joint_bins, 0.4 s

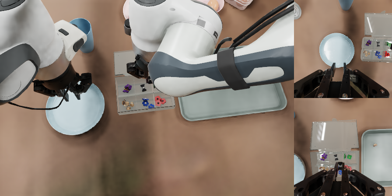R joints 43 41 11 -90 -11 131 60, 430 29 86, 1 0 -100, -4 -100 0, 14. L joints -20 -1 -18 -141 2 139 -42, 373 246 158, -1 3 -100, 3 -100 -3, 27. Camera 110 74 750, 36 -4 -93, -13 -99 -1

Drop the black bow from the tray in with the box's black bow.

129 137 127 131 125 133 129 0 127 125 131 125 127 128 132 79
